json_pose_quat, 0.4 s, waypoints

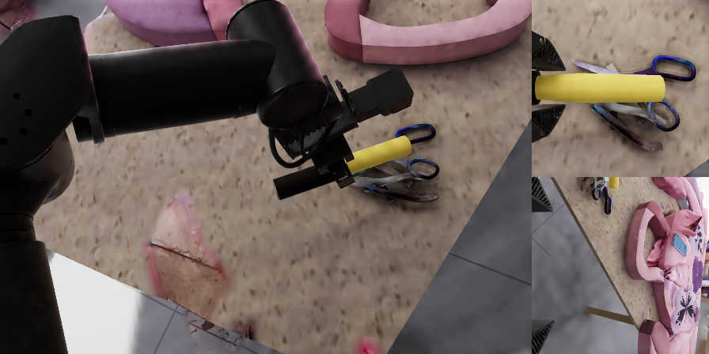R 267 -448 316, 75 29 -59, 36 -93 0, 103. L 443 55 107, 9 -8 -99, -91 -41 -5, 37. Camera 149 0 858, 34 22 -92, 7 -98 -21
{"right": {"position": [0.267, -0.448, 0.316], "rotation": [0.085, -0.876, -0.163, -0.446], "gripper": 0.103}, "left": {"position": [0.443, 0.055, 0.107], "rotation": [0.012, 0.838, -0.542, 0.060], "gripper": 0.037}}

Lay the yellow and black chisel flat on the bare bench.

{"left": {"position": [0.411, 0.142, 0.105], "rotation": [0.031, 0.647, -0.762, 0.010], "gripper": 0.000}}
